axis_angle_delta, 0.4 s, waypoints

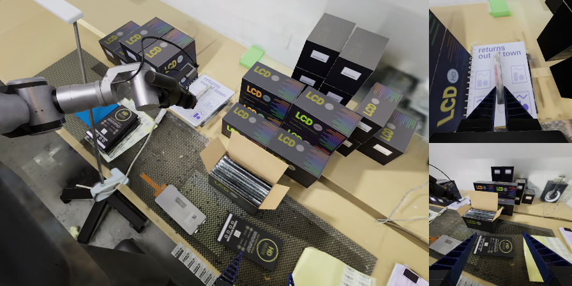R 242 -318 202, 92 27 -28, 28 -96 2, 103. L 570 176 44, 66 -5 -75, -8 -100 0, 18. Camera 176 -238 749, 37 30 -88, 63 -78 0

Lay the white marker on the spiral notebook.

left position: 0.0 -0.1 -0.5; rotation: -0.72 -0.51 0.48 0.5; gripper: 0.6
